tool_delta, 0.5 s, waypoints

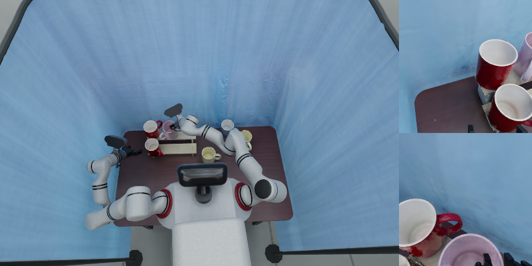R -156 1193 682, -33 82 47, 82 1 57, 22. L -370 1186 520, 19 79 58, 95 -1 -30, 62. Camera 1387, -1 89 46, 100 1 0

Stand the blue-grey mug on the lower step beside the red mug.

R501502500499500499502 L500500500500500500501
